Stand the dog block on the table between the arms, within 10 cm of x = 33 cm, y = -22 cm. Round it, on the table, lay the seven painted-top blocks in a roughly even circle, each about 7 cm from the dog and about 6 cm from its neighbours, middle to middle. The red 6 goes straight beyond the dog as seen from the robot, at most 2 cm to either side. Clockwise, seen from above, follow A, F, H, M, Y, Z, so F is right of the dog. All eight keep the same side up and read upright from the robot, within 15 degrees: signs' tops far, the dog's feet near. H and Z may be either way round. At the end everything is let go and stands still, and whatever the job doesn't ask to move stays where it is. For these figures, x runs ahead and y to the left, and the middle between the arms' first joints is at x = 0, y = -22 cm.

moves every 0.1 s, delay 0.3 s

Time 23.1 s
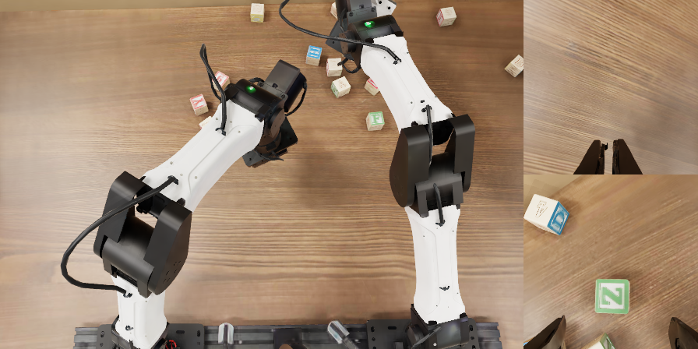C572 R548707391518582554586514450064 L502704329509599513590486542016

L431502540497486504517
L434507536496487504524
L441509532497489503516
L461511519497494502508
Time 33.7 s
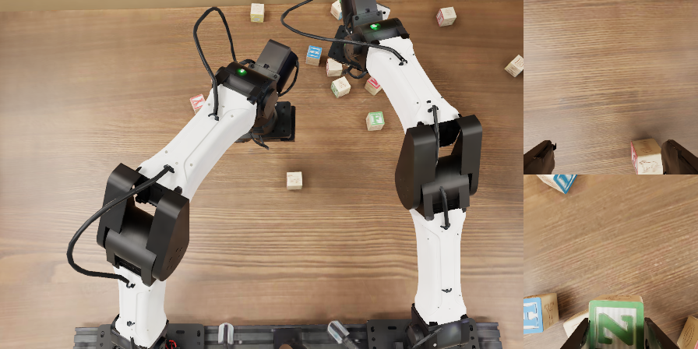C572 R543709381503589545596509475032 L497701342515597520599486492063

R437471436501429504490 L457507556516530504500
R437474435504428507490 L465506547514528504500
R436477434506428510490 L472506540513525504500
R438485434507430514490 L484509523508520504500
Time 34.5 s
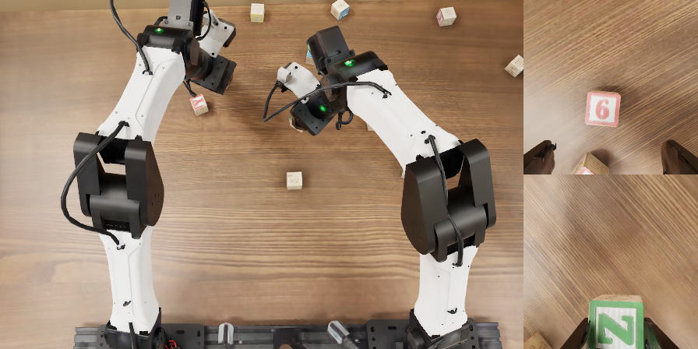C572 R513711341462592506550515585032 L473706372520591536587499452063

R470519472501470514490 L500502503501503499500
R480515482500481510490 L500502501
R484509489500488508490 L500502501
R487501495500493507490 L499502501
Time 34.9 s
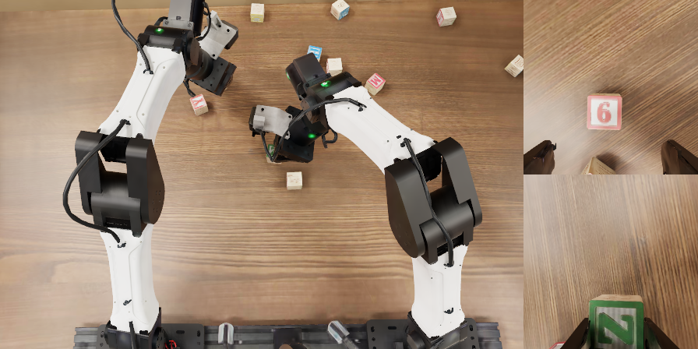C572 R503718328453587488508518598032 L473706372521591536585501448063

R490499498500496505490 L499502501
R490499498500496505490 L499502501
R490499498500497505490
R491499498500497504490
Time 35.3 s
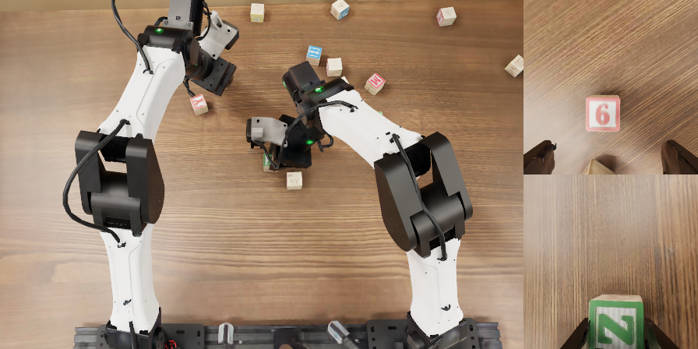C572 R502720327452586485501518598032 L473706373522591536585500447063

R491499498499497504490
R491499498499497504490
R491499499500497504490
R492499498500498503490
R493499498500498503490
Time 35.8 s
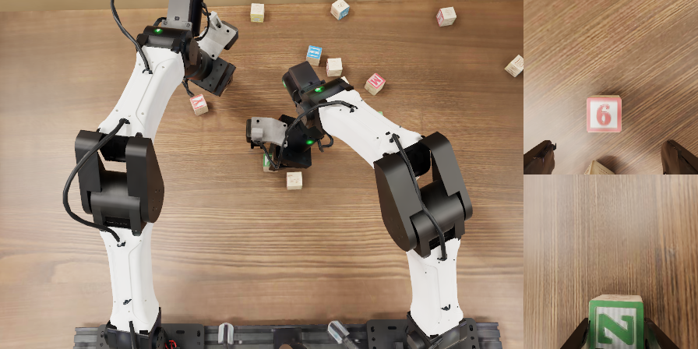C572 R502720327451586484500518598032 L473707373523591536584500446063

R494499498500498503490
R495499498
R496499499
R497499499
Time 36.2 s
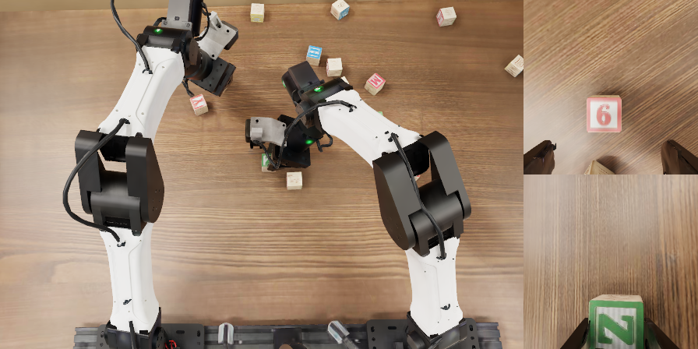C572 R501721327450585483499519598031 L473707373523591536584500446063

R498499499
R498499500
hold
hold
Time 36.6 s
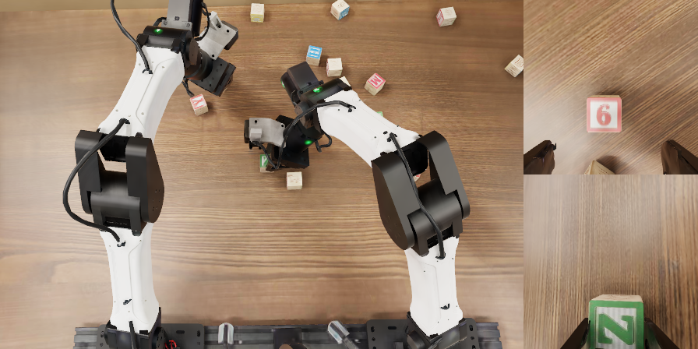C572 R500721327449584483498518598031 L473707373523591536584500446064

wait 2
R500499501500500500525
R500499501500500500525
R500499501500500500520
R501495502
R501494503
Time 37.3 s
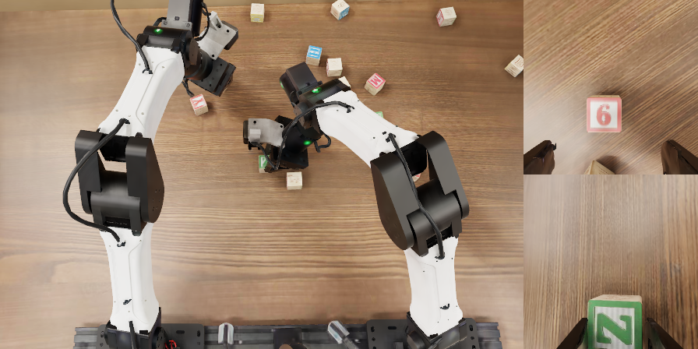C572 R500721326449584482497519598054 L473707373523591536584500446064

R501495502
R502488503502501501500
R504481503503501501500
R509470505504504501500
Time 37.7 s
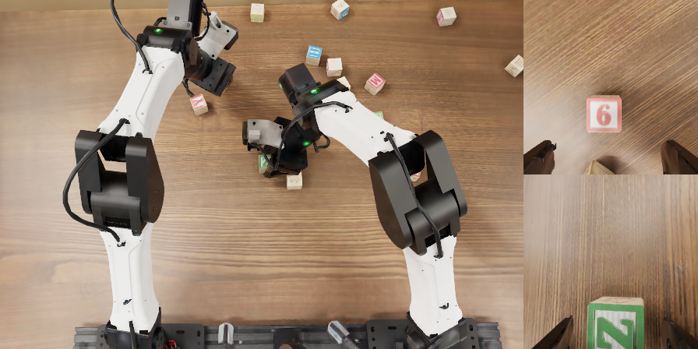C572 R499721326449584482497519598055 L473707373523591536584500446064

R513458507506506501500
R526447516506515497500
R540445522504524493500
R560455530499539486509 L496502503
R572463536496549482509 L494504505501499499500
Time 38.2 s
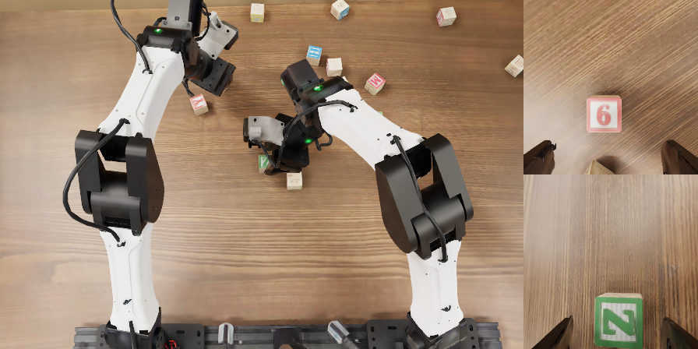C572 R501713327448584486500517599055 L473707373523591536584500446064

R583481538492558478500 L496513505
R588494538490564475500 L500522502498500500500
R590503535490566475500 L505532498496501500500
R590509534491566475500 L508538497495502500500
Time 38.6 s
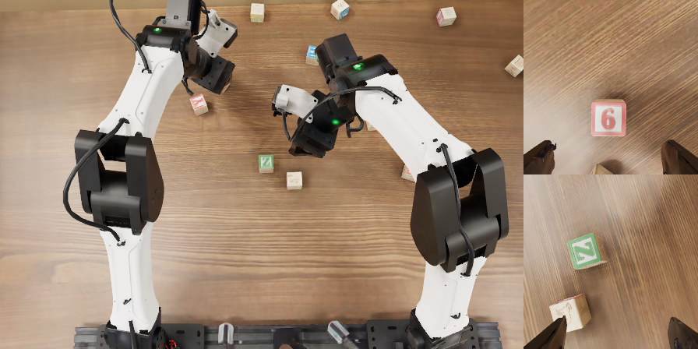C572 R520703336458591500541519589063 L472706375523589539585502447064

R581515528493559478500 L510534498496502500500
R573518522494553480500 L510530497496502500500
R551514513496538485500 L506522497497502500495
R533511507497527489500 L504515496497501500495
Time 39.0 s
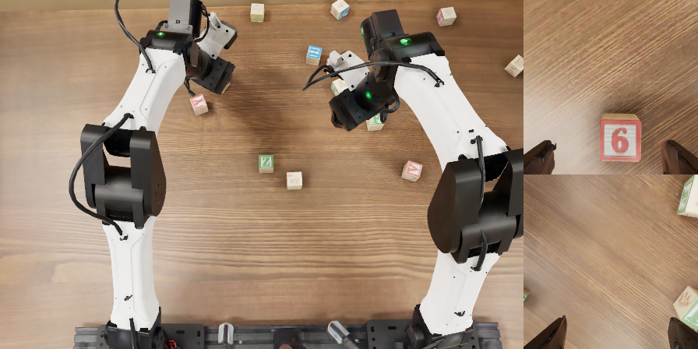C572 R546703347482598509588512545063 L472715378522590538585501447064

R520508502498516492500 L504509496
R514505500499510494500 L504506497
R512503500499507495500 L505505497
R511503500499505495500 L505504497
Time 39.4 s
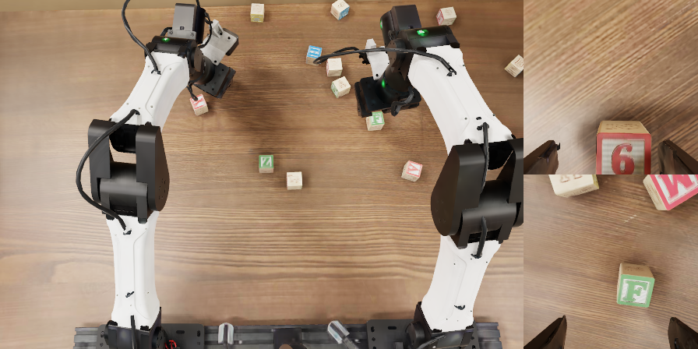C572 R555707350494599509598504518063 L472719378522590536585500447059

R511503500499504495500 L505504497
R511503500499504496500 L505503497
R509503500499503496500 L504503497
R507502500500502498500 L504503497
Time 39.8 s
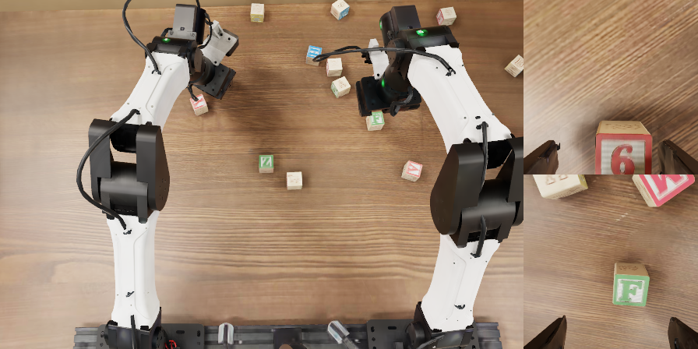C572 R556707350496600509599503515063 L472720378522591536585500447059

R504501500 L504502497
L504502498
R500501498 L503502498
L502502498
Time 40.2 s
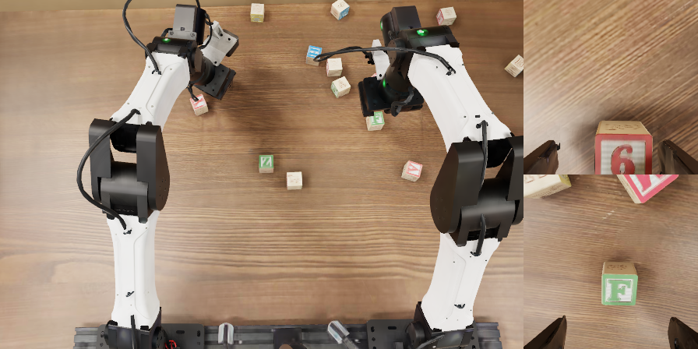C572 R558708350499600508599500512063 L473720377522591536585500447059

hold
R500501498
R500501498
R500501498
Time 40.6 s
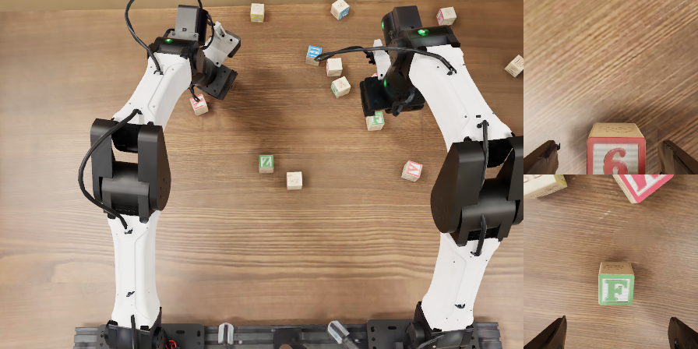C572 R558708350499600508599500512063 L473720377523591536585500447059

R500500498
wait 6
L500500499500500500460
L499500500500500500460
L500499500500500500462
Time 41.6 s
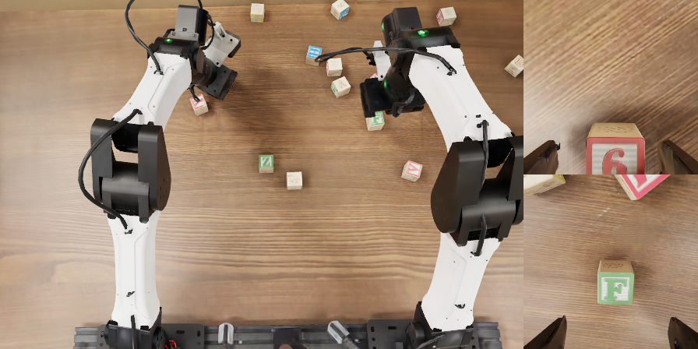C572 R559708350499600508599500512063 L473721377523591535585500447059

L500498501501500500471
L500498501501500500471
L500498501501500500471
L500491500
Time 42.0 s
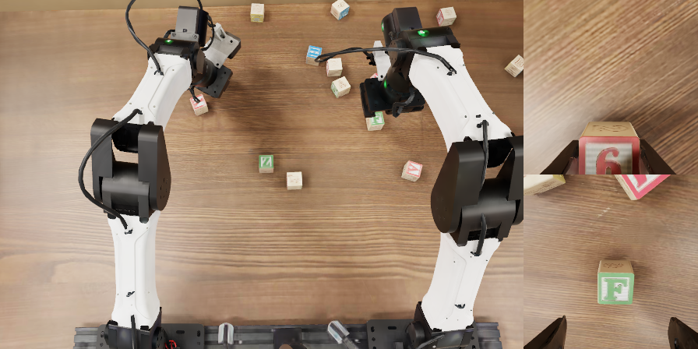C572 R559708350499600508599500512063 L473721377523591535585499447030

L499485500502500500490
L502472498504500500490
L504460495505499500490
L513448486505494500490
L520440480506490500490
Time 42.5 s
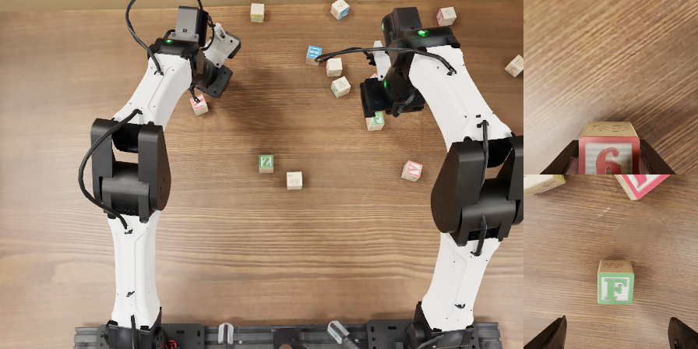C572 R559708350499600508599500512063 L474721376523591535585499447030

L531445469505482499490
L538454461503475499490
L544470453502470498490
L546481449502466498490
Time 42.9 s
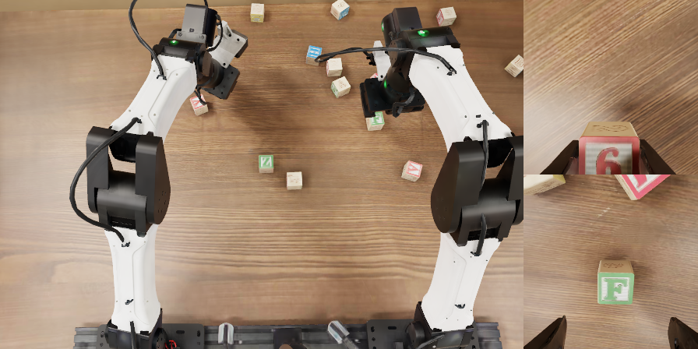C572 R559708350499600508599500512063 L481709369522590538587500450030

R502501502500502500500 L542493448503465498490
R504504503500503500500 L539499451504464498490
R504512502499503500500 L529513461504467499490
R502520500497503500500 L522523469505470501490
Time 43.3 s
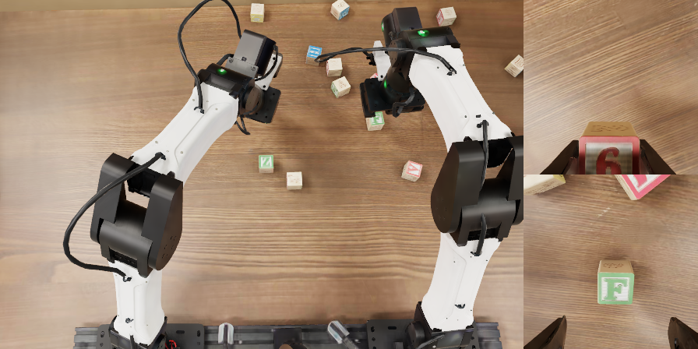C572 R559708350499600508599500512063 L502706349514591539596497471030

R500530500495502499500 L508525483504477502490
R500537500493502499500 L500527493503482504490
R500542501493502499500 L493525501501488505490
R499541502493502500500 L490521505501491505490
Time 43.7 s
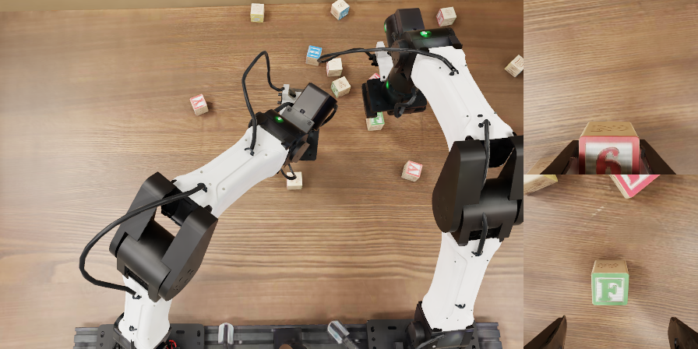C572 R560709350500600507599500511063 L515713334506591542600497493030

R498531501495502500495 L492511507502494504490
R497525500495501500495 L493505508502496503490
R497519501497501500500 L494502508502497503490
R497517502 L494501508502497503490
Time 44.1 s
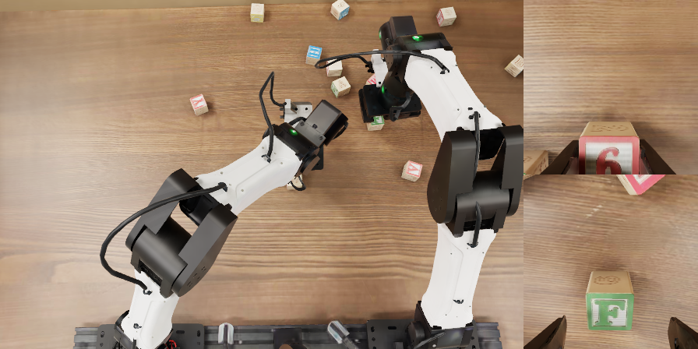C572 R560717349500600502599500511062 L514720334501591541600499501030

R497515502 L495500508502497502490
R497515502 L495499508503497502490
R497515502 L495498508503497502490
R497515502 L495498508503497502490
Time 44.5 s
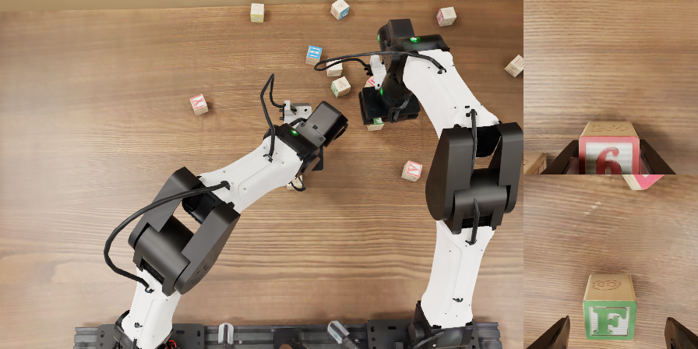C572 R560718349500600501599500511059 L514721334500592540600499502030

R498512503 L496498508502498502490
R499505504 L498498506
R499499505 L500496505
R499497505 L500496504
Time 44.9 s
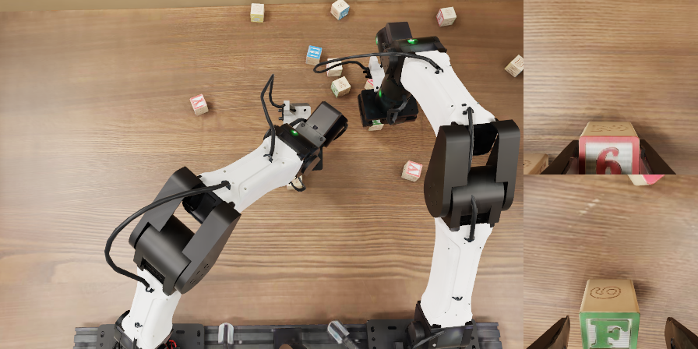C572 R560722348501600498599500510059 L513721334498591541600501503030

R499499502 L500497502
hold
hold
hold
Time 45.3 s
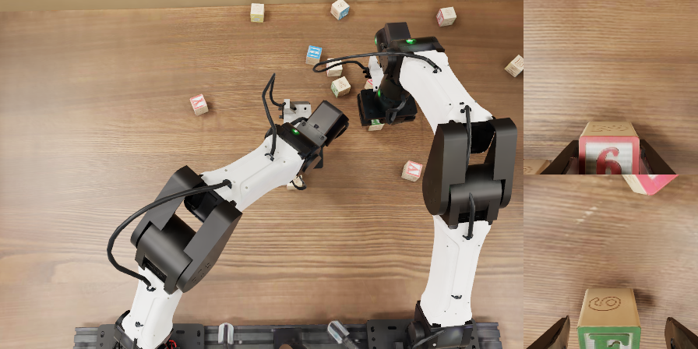C572 R560722350500600499600500509059 L514720335498591542600501504030

hold
hold
R500500500500500500460 L500500501500500500517
R500500500500500500460 L500500500500500500517
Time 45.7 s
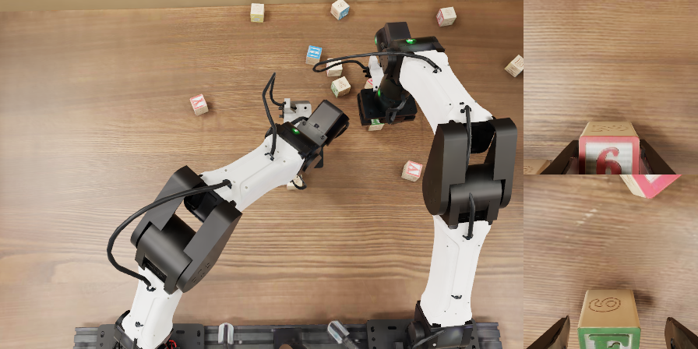C572 R560722350500600499600500509059 L514720335497591542600501504030

R500500500500500500461 L499500500500500500515
R500500500500500500471
R500500500500500500471
R500500500500500500471
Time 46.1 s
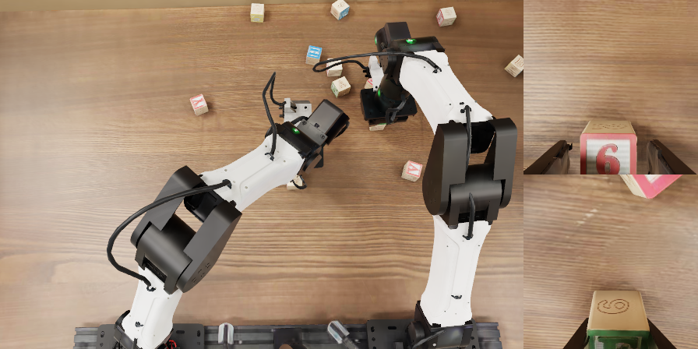C572 R560722350500600499600500509029 L514720335498591542600501504046

L499494499501500499500
L500488498
L501474500503501497500
L504459503506501494500
L507445517509504491500
L509438528510506491500
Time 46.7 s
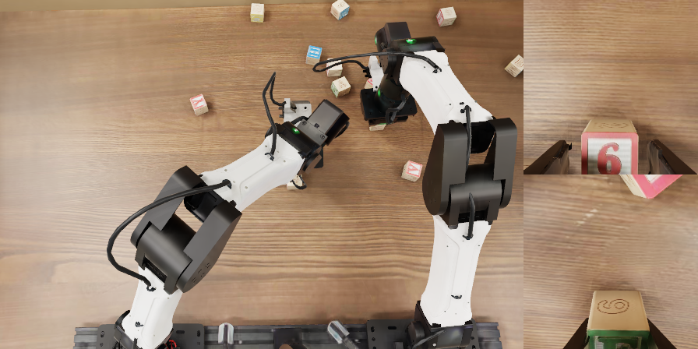C572 R560722350500600499600500509029 L513720335497591541600502504046

L512453547509512493500
L515471558509517495500
R500493500501500500490 L517488568510522498500
R500486500502500500490 L518505571509526501500
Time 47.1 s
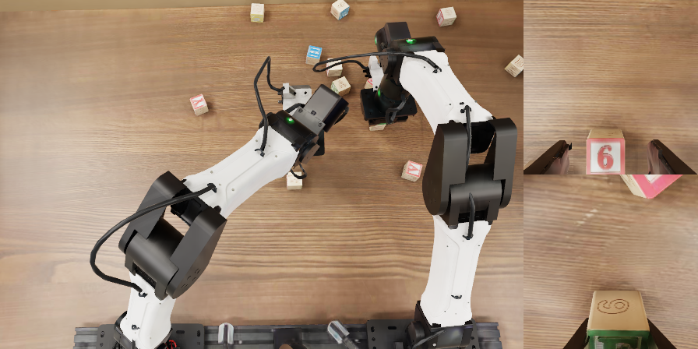C572 R560722350500600499600500509029 L515705343504587549600494502046

R497475497504500500490 L520512569510528503500
R494464494506499500490 L522509569513529502500
R486452485509501501490 L523510558514526502500
R479445476511502502490 L522515548513523502500
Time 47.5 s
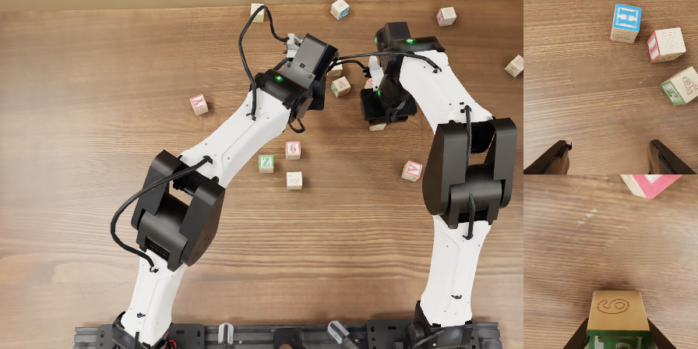C572 R560722350500600499600500509029 L518703369515580558598493484046

R469452461509504502490 L519517531509517502500
R462463450507506503490 L516517519507513501500
R457480439504506503490 L513514507503509500500
R456491435503507503490 L510511501501507500500
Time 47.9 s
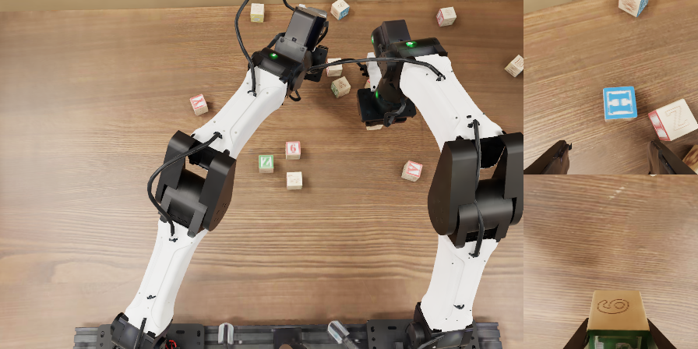C572 R553709344499600508600500509029 L522708387525572565594499465046

R461501441501506502490 L508506500501505500500
R467508447499506502490 L508503500501504499500
R481520462496506499490 L508502500501504499500
R491529471493505497490 L507502499501504499500
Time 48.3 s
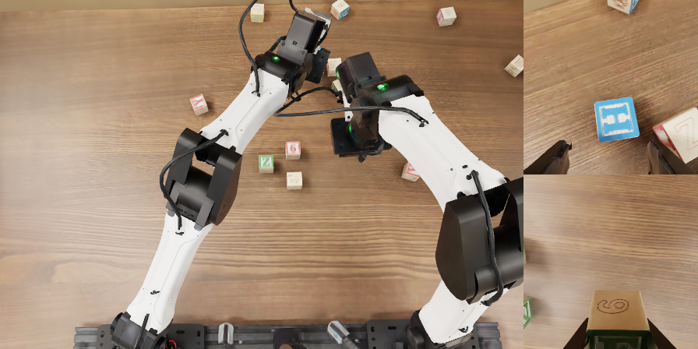C572 R537707324496599510600503509029 L524713389527571565592501461046

R499528483494504496490 L507502499501504499500
R503530488493503496490 L507503499500504499500
R505526491493502496490 L506505497499503500500
R504521494495501496490 L505505498
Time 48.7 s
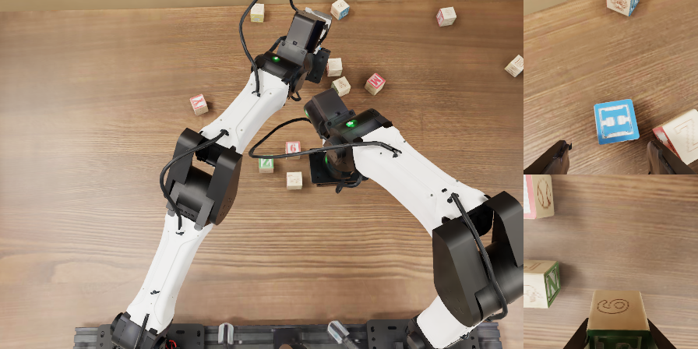C572 R530714315497600506600502505029 L524712389527570566592501461046

R504513496496501498490 L504502499
R504507498 L503498499
R503502499 L503496500
R503501499 L502496500
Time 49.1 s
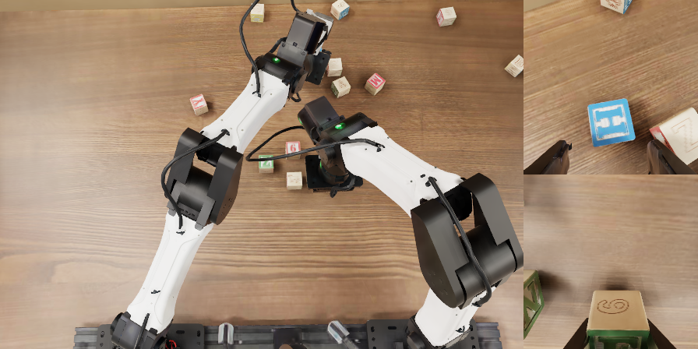C572 R531721314501600500600499504029 L525714389529571564591501459046

R503501499 L501496501
R503501499 L500498500
R503501499 L500498500
R502501499
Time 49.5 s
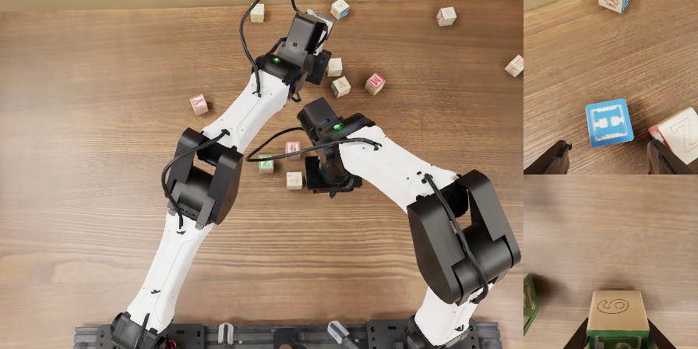C572 R531721314501600500600499504029 L525714389529571564591500458046

R501501499
R501501499
R501501499
R501501499
R501500499
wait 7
R501500499500500500527
R501500499500500500527
R501500499500500500522
hold
hold
hold
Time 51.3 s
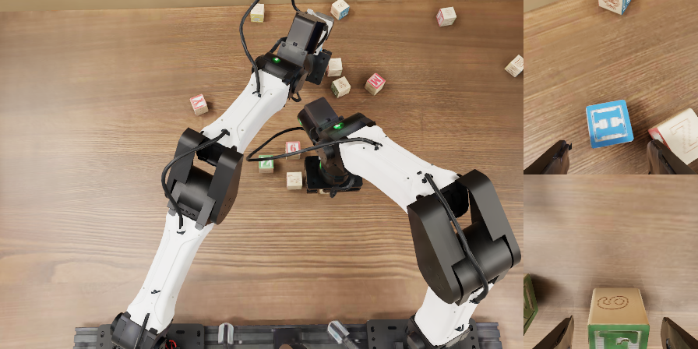C572 R531721314501600500600499504055 L525714389529571564591500458046

R500493500501500500500
R500487500503500501500
R499477501506500503500
R499467501508500504500
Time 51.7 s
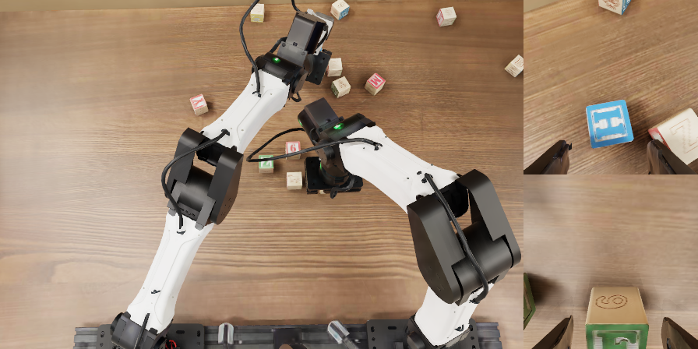C572 R531722313501600499600499504055 L525714389529571564591500458046

R504460503509502505500
R510460503509503504500
R525465505508506503509
R536469506507508502509
R552477509505512501500 L501501502501500499500
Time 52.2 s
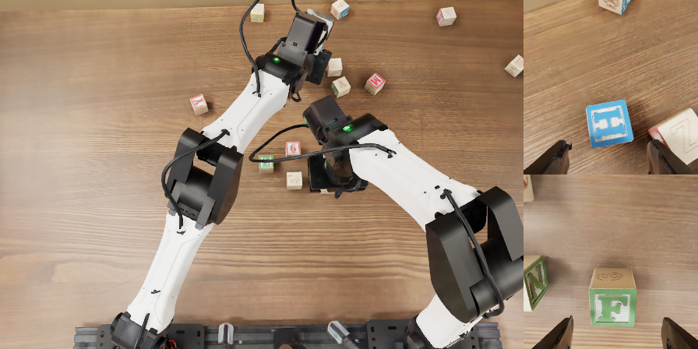C572 R533713313498600506600502502055 L525714389529571564591500458046

R562483511504513500500 L502503503502499499500
R568492513503514500500 L503511506503499499500
R568498513503514500500 L502520506503499499500
R558502512502511499500 L502526508503499499500
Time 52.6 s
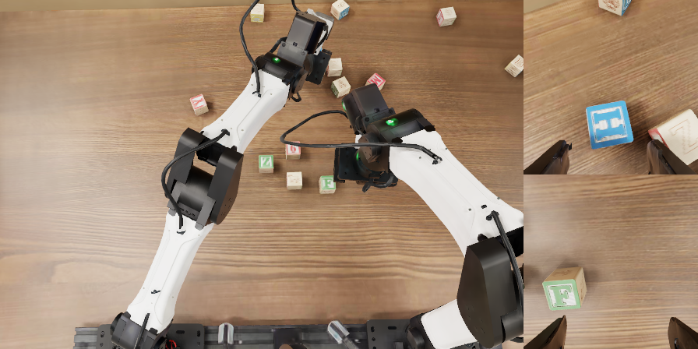C572 R549706316498599510599503486063 L526713390530569566591500458046

R548505512502508499500 L502534508501499499500
R530504511501504499500 L501536505
R518503508 L501535502498500501500
R507499508 L501524502
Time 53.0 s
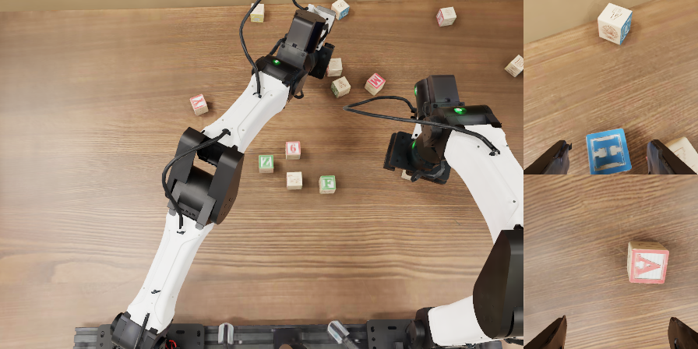C572 R571707319501599510595503468063 L528711393533562571591500459046

R503496509503498499500 L501515502
R501496509503499499500 L500515500
R500496509503499499500 L500516500
R500496509 L500516499
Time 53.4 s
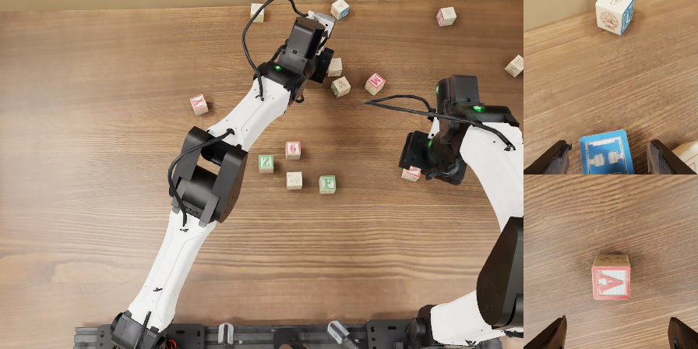C572 R576709319501600508594502466063 L528716394533562571591500459046

R500496509503499500500 L500513499
R500496508 L500505500
R500496507 L501498501
R500497505 L501495502
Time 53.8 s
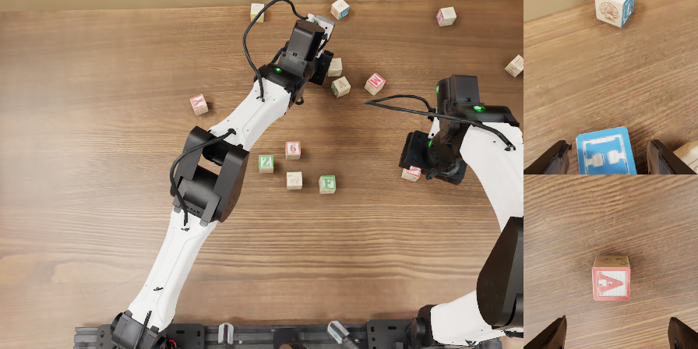C572 R576709319501600509594502467063 L528721393532564570591500459046

R500499503 L501495502
L501495502
L501496501
L500498501
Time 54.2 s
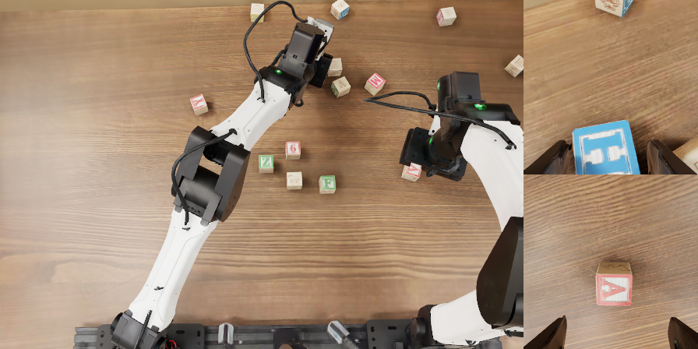C572 R576708321501599511594502467063 L528721393532564570591500459046

L500498501
hold
hold
hold
hold
